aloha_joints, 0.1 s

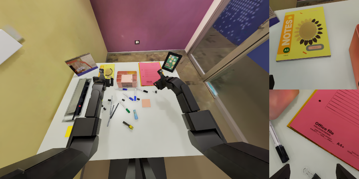R joints -12 14 10 -86 -16 27 52, 583 -156 144, 56 36 -74, 58 -81 5, 53. L joints 7 -8 0 85 -1 1 -35, 615 278 151, 84 11 -53, 3 -99 -16, 100. Torso joints 20. Base. Camera 219 26 660, 50 1 -87, 0 -100 0
[0.120, -0.147, 0.004, 1.488, -0.014, 0.011, -0.609, 1.00, -0.209, 0.251, 0.174, -1.495, -0.271, 0.474, 0.915, 0.53, 0.020, 0.000, 0.000, 0.000]

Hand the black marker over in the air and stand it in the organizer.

[0.120, -0.147, 0.004, 1.488, -0.014, 0.011, -0.609, 0.99, -0.324, 0.270, 0.271, -1.416, -0.395, 0.669, 1.052, 0.54, 0.020, 0.000, 0.000, 0.000]
